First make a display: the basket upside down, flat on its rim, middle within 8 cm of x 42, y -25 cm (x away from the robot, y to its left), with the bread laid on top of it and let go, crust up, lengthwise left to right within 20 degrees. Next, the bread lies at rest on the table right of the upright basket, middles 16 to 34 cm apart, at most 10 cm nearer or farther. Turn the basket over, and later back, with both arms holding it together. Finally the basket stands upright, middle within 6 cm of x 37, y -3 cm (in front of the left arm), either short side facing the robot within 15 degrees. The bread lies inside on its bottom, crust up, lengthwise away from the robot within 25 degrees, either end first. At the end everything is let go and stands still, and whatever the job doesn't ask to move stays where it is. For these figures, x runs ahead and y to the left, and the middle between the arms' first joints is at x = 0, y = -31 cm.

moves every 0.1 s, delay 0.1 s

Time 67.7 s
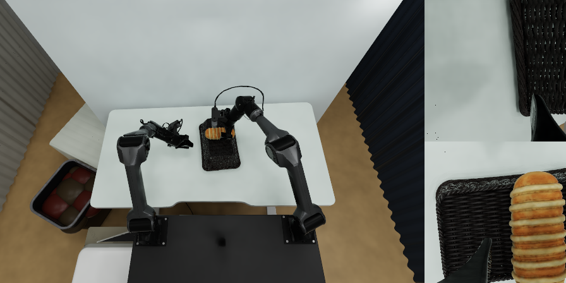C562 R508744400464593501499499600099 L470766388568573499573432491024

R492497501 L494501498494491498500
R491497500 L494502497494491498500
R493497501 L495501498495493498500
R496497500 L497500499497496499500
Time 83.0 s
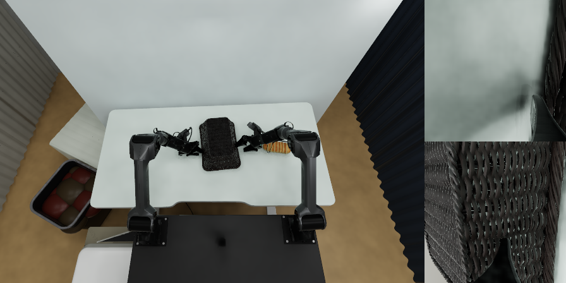C562 R533775391423564497563577504069 L482784386569572501572431506023

R488499504 L511502502
R487498502 L512502500
R487498501 L512502498
R486497499 L513502496
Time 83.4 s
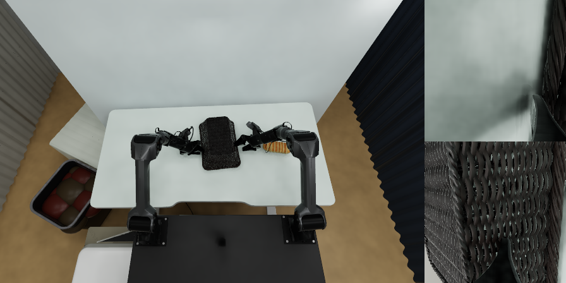C562 R533775392423564499564577504069 L483784388569573503572431505023

R486495497501497502511 L512501495
R485492496500497504511 L512501494
R482489495500497509519 L511501493498501498500
R478487493500497515513 L511500492498501498500
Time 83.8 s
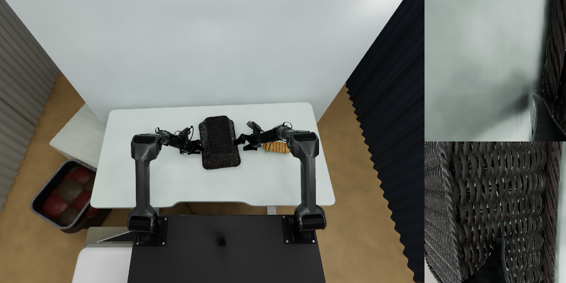C562 R533775393424565501565576504078 L483784389568573504573431505023

R473483492501498520511 L511499491498502497500
R471483490501498522506 L511499490498503497500
R468481488501498523500 L511498489498503495500
R467480487501498523496 L511497488498503494500
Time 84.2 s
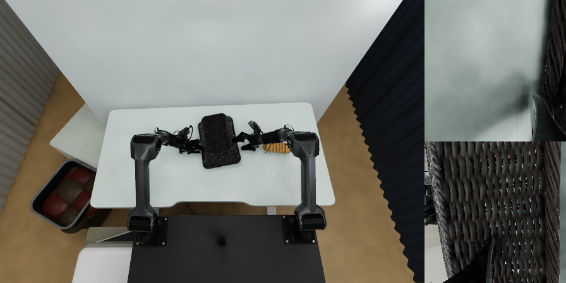C562 R530773394414551506551586501095 L483784390569572505572431506023

R470479488501499519495 L512495488498503493500
R473479488500499514495 L512493487497502492500
R477478490498499510495 L512488487496500491508
R481476493496500507495 L512483488495498490508
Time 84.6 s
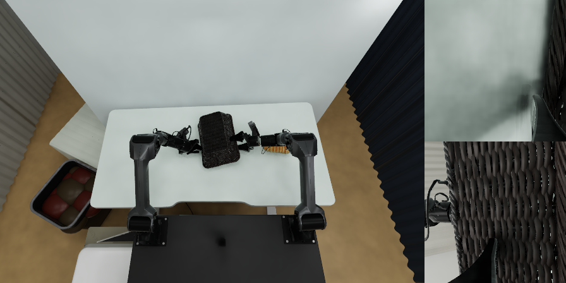C562 R525768394407534510534594499089 L482784390570571507570429507024

R486472495491503505495 L513473487492495486516
R490468497487505504495 L513464487491492482513
R493469499483506504495 L512457488489490480520
R495472499482506503495 L511454491488488479515
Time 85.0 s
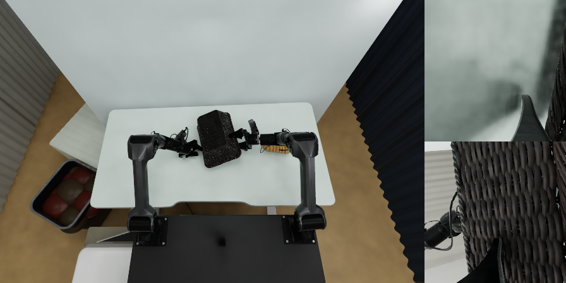C562 R523760394406530513529595486082 L482781386576565508563425520044

R497476499481505503495 L511454495488487479524
R498479498482504502495 L511455495488486479518
R498482495482503502495 L513457495488486478526
R498484493483502502495 L515458495488487478518
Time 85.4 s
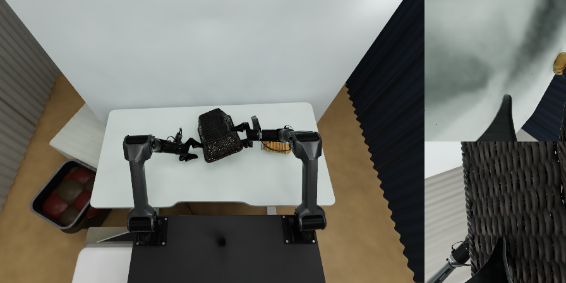C562 R524754396406530517523591465076 L483775384582556512548421539069

R498486491483501502495 L516458497488487478515
R497487489483500501495 L517456498488488479508
R497486488482501501495 L517455500487490479500
R496485488482501501495 L517454502486492479500
